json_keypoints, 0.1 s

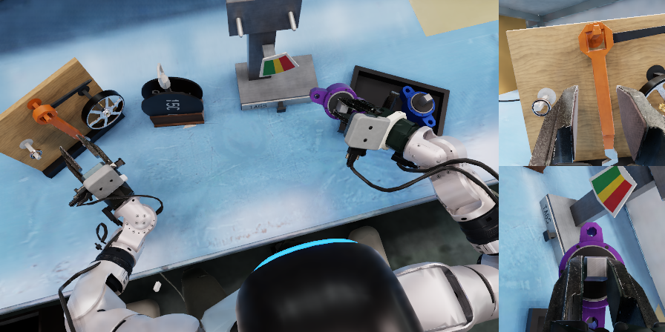R 303 -177 171, 76 48 -43, 63 -37 69, 16. L 350 297 141, 82 48 31, 53 -84 -10, 28. Camera 80 40 720, 27 -6 -96, -23 -97 0
{"right": {"points": [212.0, -234.5, 223.0, 292.0, -169.9, 158.6, 314.5, -183.2, 183.3]}, "left": {"points": [251.2, 240.0, 103.9, 362.7, 276.8, 138.4, 337.4, 317.5, 143.1]}}

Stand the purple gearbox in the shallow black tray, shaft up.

{"right": {"points": [214.4, -263.3, 218.3, 295.1, -201.9, 153.4, 308.8, -211.4, 164.5]}, "left": {"points": [251.3, 239.8, 103.9, 362.8, 276.6, 138.4, 337.3, 317.5, 143.1]}}
